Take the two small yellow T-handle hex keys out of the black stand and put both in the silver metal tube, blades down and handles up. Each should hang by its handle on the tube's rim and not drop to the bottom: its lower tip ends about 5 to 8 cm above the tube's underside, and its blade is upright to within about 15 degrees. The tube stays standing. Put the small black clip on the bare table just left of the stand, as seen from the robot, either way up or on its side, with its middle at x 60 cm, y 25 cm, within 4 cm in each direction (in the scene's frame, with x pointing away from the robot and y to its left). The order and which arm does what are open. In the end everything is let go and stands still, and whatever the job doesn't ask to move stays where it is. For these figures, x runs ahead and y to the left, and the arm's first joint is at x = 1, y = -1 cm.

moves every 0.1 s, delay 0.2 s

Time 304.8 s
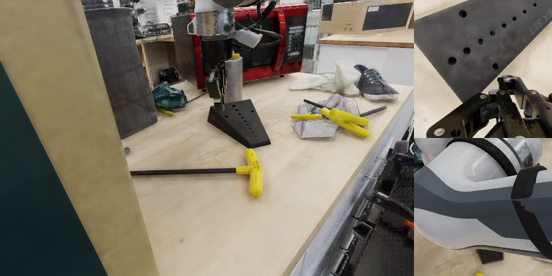C529 R501560385500600498471498404015e596444335

R470511483
R474509487
R479511491
R483511497
R487511500
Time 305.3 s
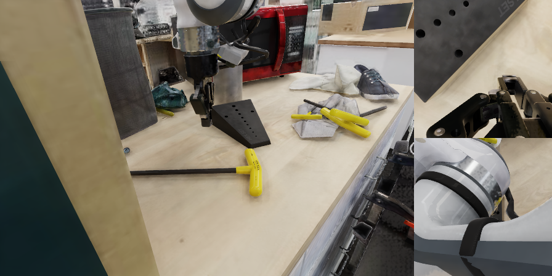C529 R493566377501600498471498404015e591447335

R488509501
R489507501
R490504501
R491502501
R491501502
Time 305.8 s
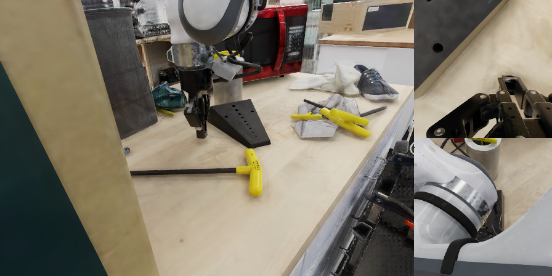C529 R490572375501600498470498404015e587450335

R492501502
R492501502
R493498503
R494498503
R495498504
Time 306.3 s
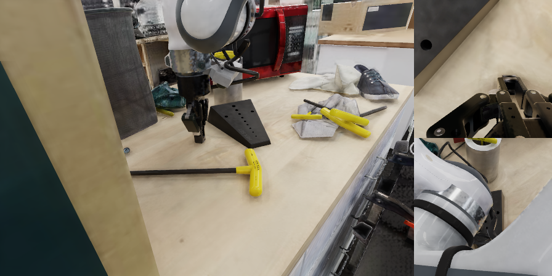C529 R489574374501600498470498404015e586451335

R495498504
R495498504
R495498504
R495498504
R495498504
R496498503
R498498503
R499498502
R500498502
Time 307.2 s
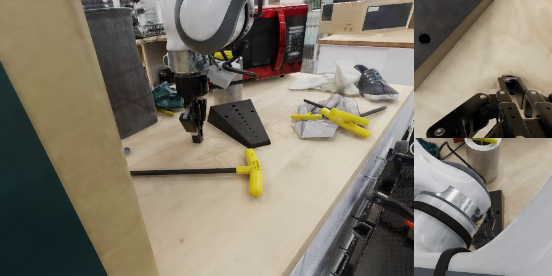C529 R488574375500600499470499405015e585452335

R500498502
R501498502
R501498502
R501498501
R501498501
R501498501
R501498501
R501498501
R501498501
R501498501
R501498501
R501498501
R501498501
R501498501501501500524
R501498500500500500524
R501498499500500500524
R501499499500500500515
R501499499500500500506
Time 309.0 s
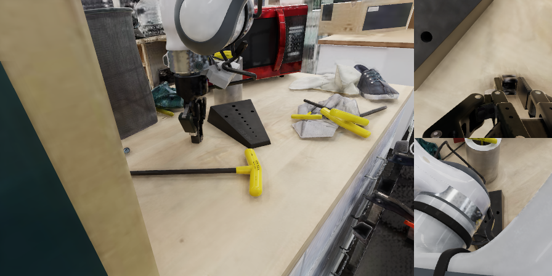C529 R488574375500600500470500405033e585452335

hold
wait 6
R502476501500500500507
R503453502500500500507
R506433504500500500511
R511421504499500498506
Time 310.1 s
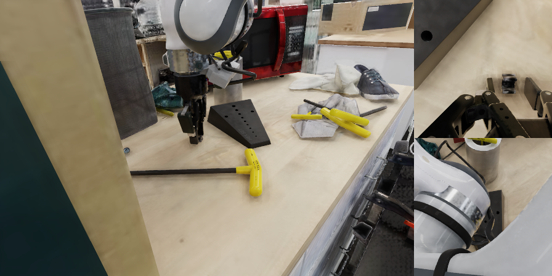C529 R487571376499600501470500405046e587450334

R512440502499500498505
R511464500
R508488498
R507502497499499497500
R506505497499499497500
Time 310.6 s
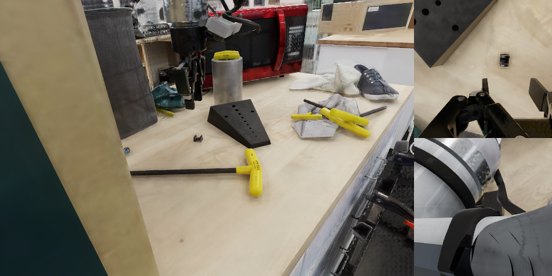C529 R488549378497600501469500405052e594444332

R505505498498499497500
R504504498498499497500
R504504498498499497500
R504504498499499498500
R503503498
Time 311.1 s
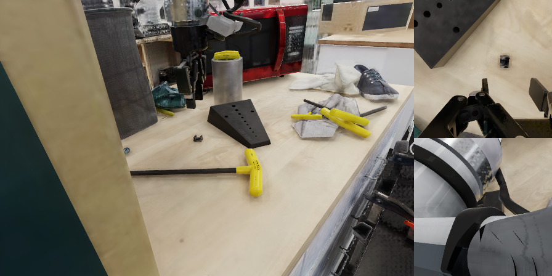C529 R489550378498600501469501405052e594444332

R503503498
R503503498
R503503498
R503503498
R503503498
R503503498
R502502499
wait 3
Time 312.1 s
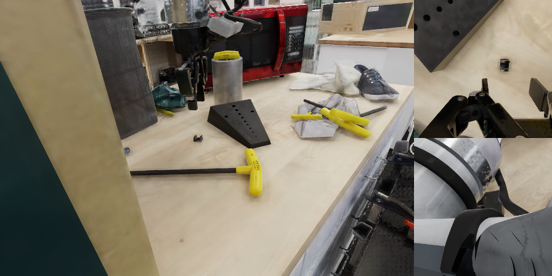C529 R490551377500600501469501405052e594444332

hold
hold
hold
hold
hold
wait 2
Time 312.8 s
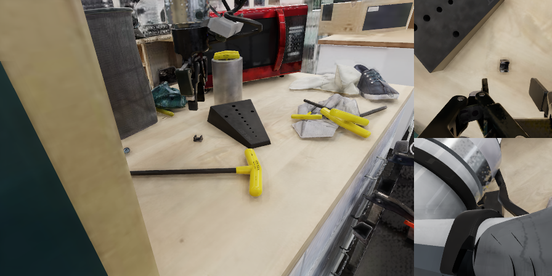C529 R490551377500600501470500405052e594444332

hold
hold
hold
hold
hold
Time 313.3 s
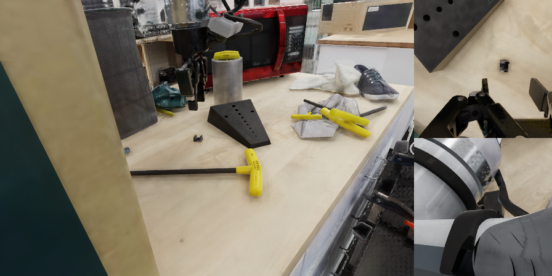C529 R490551377500600501470500405052e594444332

done
